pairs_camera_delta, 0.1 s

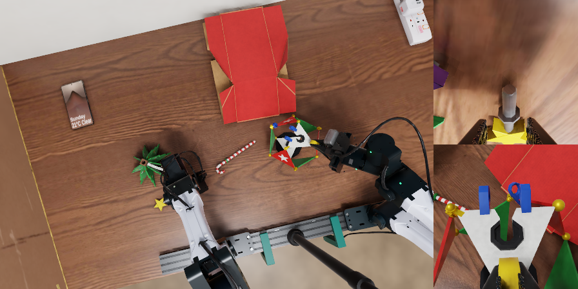R 281 -2 881, -77 -31 55, 44 -89 12, 10. L -137 168 990, -31 26 91, 47 88 -9, 25. Camera 1043, 0 -13 -99

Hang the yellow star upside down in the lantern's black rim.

R: position x=+0 y=+0 z=+0 grip=-10 | L: position x=+2 y=+13 z=+13 rotation rx=-1.5 ry=+1.0 rz=+0.6 grip=+1
